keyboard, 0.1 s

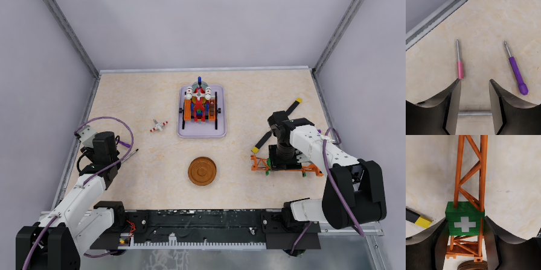R 252 796 317, 22 98 -2, -5 -1 -100, 44. L -414 773 363, -63 49 61, 69 0 72, 38. Camera 855, -2 87 49, 100 2 0

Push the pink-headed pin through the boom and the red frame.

R> w1 x44 L> a4 f1 s1 q1 x1
